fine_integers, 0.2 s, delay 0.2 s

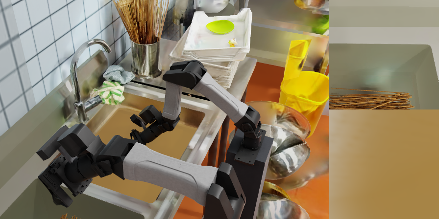R 441 -182 111, 59 55 -59, -25 -57 -78, 2. L 338 311 497, 76 1 -65, 2 -100 0, 72. Camera -166 816 1287, 33 -71 -62, -91 -42 0
44098,-18247,11089,-21796,6336,-5840,216,33792,31063,49736,-28469,-271,-13180,7245

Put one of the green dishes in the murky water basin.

44565,-16718,8190,-21679,5562,-5637,0,33784,31075,49708,-28476,-275,-13163,7314
